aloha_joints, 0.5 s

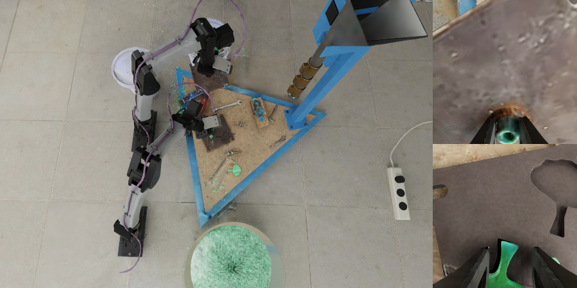R joints 63 143 114 -38 26 44, 315 241 23, 55 12 -83, 24 -97 2, 31. L joints 32 112 117 -94 0 43, 305 423 223, 2 2 -100, -18 -98 -2, 16. Camera 353 -134 1111, -1 27 -96, 100 3 0
[0.562, 1.948, 2.046, -1.645, -0.001, 0.744, 0.18, 1.108, 2.497, 1.995, -0.672, 0.452, 0.773, 0.34]

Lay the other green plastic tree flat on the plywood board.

[0.560, 1.954, 2.037, -1.666, -0.009, 0.736, 0.00, 1.107, 2.507, 1.991, -0.666, 0.451, 0.773, 0.00]
